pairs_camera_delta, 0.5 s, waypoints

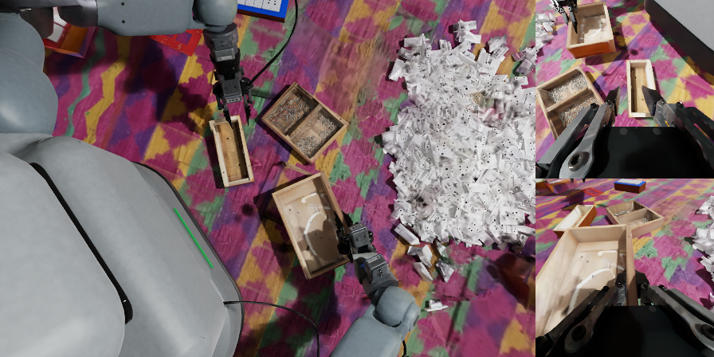R 183 89 1173, -30 -65 69, 92 -38 4, 14. L -70 -138 1127, 14 76 63, -98 20 -2, 38. Camera 1233, 0 -8 -100

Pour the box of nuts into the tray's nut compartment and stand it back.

R: position x=+0 y=-4 z=-20 rotation rx=+0.8 ry=+0.2 rz=-0.3 grip=-14 | L: position x=+0 y=+0 z=+0 rotation rx=+0.0 ry=-0.1 rz=+0.0
